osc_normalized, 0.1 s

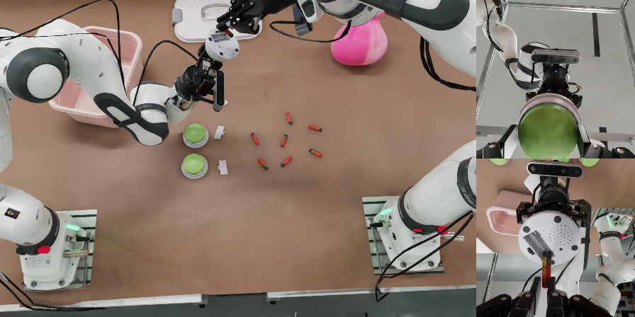R 345 -13 505, -1 81 -59, -100 0 1, 9. L 342 4 413, 0 -50 86, 100 -3 -2, 67. Camera -272 -23 1195, 39 -1 -92, -5 -100 -1

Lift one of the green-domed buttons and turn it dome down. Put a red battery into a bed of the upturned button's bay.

[0.013, 0.003, -0.008, 0.000, 0.000, 0.000, 0.99, 0.010, 0.005, 0.000, -0.003, 0.051, -0.075, 0.35]
